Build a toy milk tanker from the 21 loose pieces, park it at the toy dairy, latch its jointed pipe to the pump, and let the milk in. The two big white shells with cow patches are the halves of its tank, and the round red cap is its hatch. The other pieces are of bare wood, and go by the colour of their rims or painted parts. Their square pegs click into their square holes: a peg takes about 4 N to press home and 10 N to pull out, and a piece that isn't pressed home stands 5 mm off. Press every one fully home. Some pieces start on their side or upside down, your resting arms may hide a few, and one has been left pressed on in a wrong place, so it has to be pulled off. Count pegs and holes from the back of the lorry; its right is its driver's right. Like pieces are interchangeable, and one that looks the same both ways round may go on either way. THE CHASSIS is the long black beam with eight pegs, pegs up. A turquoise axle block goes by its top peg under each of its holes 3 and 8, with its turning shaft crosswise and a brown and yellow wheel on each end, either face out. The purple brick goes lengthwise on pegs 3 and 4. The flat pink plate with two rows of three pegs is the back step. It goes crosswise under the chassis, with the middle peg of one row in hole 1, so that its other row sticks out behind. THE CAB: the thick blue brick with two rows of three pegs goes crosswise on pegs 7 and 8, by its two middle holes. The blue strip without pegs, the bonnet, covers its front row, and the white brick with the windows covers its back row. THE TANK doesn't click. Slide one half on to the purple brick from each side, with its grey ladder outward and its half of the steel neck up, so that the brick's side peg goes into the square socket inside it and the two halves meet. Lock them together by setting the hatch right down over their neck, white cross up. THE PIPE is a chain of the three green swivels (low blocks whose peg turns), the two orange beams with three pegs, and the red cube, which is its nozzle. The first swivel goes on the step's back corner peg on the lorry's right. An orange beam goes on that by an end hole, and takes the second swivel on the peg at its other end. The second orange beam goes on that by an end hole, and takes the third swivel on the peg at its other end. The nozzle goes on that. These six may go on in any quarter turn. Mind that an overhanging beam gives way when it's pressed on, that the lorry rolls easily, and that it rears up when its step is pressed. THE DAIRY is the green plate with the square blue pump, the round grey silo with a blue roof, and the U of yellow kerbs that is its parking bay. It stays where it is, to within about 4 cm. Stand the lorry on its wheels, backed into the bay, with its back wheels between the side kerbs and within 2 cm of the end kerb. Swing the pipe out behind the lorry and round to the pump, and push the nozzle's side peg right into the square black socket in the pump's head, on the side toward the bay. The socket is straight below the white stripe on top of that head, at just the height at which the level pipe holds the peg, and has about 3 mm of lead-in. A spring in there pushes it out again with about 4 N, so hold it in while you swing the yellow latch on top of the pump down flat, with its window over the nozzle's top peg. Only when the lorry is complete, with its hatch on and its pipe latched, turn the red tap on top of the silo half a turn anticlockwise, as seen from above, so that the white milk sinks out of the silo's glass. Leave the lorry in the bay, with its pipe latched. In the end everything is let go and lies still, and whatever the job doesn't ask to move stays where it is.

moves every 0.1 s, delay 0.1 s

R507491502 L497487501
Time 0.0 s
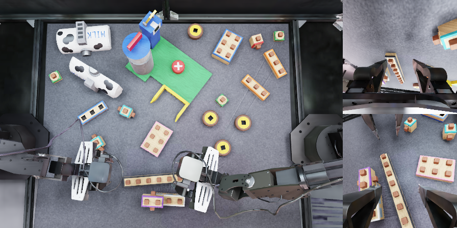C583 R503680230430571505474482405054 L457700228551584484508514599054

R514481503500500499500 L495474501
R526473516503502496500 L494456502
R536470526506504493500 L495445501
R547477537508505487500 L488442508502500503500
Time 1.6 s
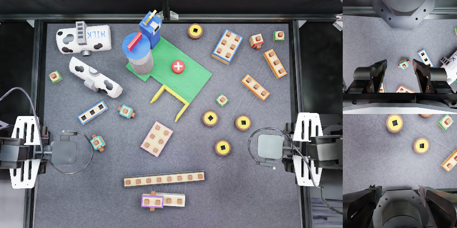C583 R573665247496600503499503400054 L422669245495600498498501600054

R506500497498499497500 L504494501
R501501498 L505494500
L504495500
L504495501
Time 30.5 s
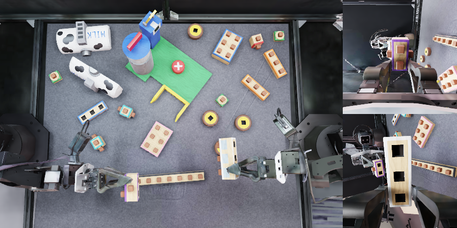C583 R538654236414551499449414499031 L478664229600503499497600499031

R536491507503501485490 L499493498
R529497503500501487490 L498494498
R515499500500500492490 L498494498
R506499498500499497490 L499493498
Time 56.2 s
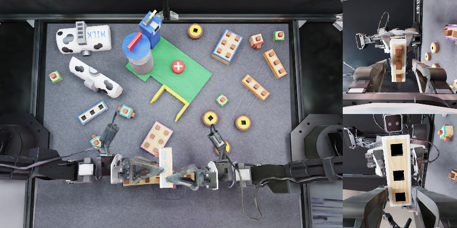C583 R498666229400502499498400497031 L497666236600503503497600508053

R500491500 L502488499500500496500
R500491501 L502488499500500496500
R499490501 L502489499500500497500
R500491501 L502489499500500497500
R500491501 L502489498500500497500
R500491502 L501489498500501496460
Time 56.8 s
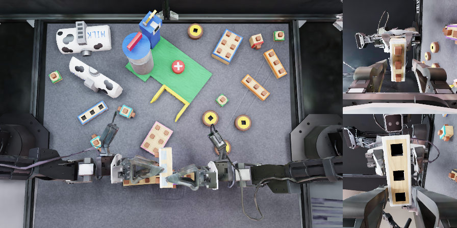C583 R498666229400502499498400497031 L497666236600503504497600508053

R500492501 L502487498500501496460
R500492500 L502488499500500496460
R500490501 L501492499500500498469
R500490501 L501491500500500498469
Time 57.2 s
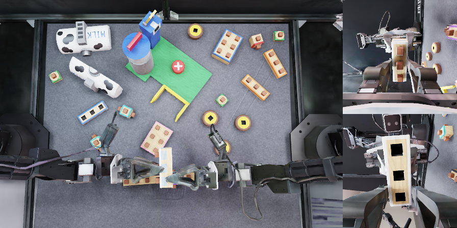C583 R498666229400503499497400497031 L497665236600502503498600508031

R500491501 L502491500500500497469
R500491501 L501491500
R501492501 L501491499
R500491501 L501490500
R500491501 L501492499
R500491502 L501491500
R500492501 L501490500
R499491502 L501491499
R500491501 L501491499
R500490501 L502490499
R500491501 L501492500
R500491501 L501492500
R500493501 L501491499
R499492501 L501492499
R500492502 L502491499
R500491501 L501490500
R500491501 L501491498
R500491500 L501491499
R500491501 L501491499
R500492501 L502491500
R500491501 L501491500
R500491501 L501491499
R500492501 L501491497
R500491501 L501491499
R500491501 L501491499
R500491501 L501491500
R500492501 L501490499
R500491501 L501491499
R500492502 L501490500
R500492500 L501490498
R500491501 L501491500
R500491501500500502514 L501490500
R500493501499500502514 L501491499
R500492501500500502512 L501492499
R499494501 L501491500
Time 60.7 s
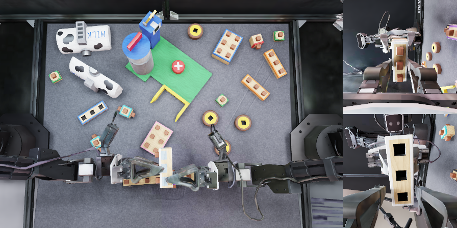C583 R498665229400502499498400497044 L497665236600502503498600508031

R500495501 L501490499
R500496500 L502490499
R500497501 L501490499
R511496501 L501490500
R522496502 L501491500
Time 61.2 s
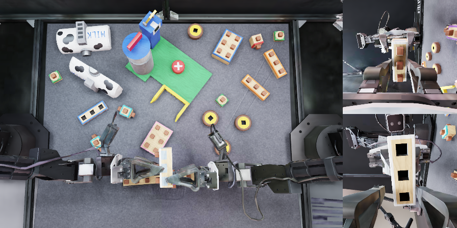C583 R499665230400501499499400498044 L497665236600502503498600508031

R529496502 L501490499
R529498499 L501491499
R525500499 L501491499
R521501499 L501491499
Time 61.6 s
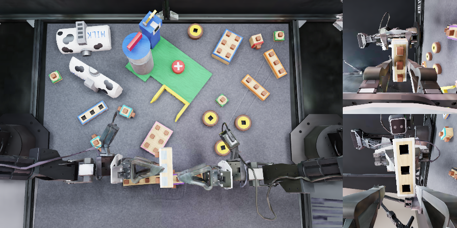C583 R507663230400500499500400498044 L497665236600502503498600508031

R517503499 L501491498
R514501499 L501491499
R514502499 L501491499
R513502499 L501490500
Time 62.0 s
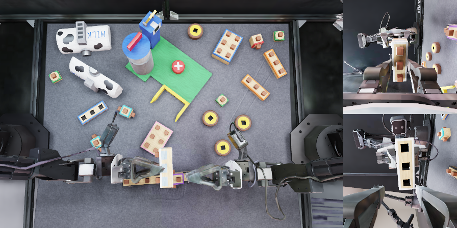C583 R511663230400500500500400498044 L497665236600502503498600508031

R513504499 L501490500
R512504499 L501491499
R510503500 L501491500
R508503499 L501490499
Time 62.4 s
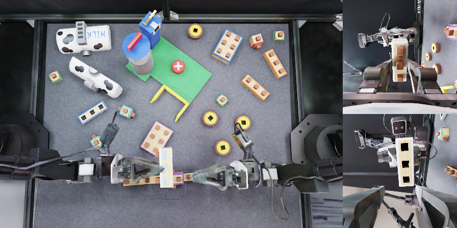C583 R514663230400500499500400498044 L497665236600502503498600508031

R506503499 L501491499
R504504500 L501489498500500497490
R504503499 L500490499
R504504499 L501490499
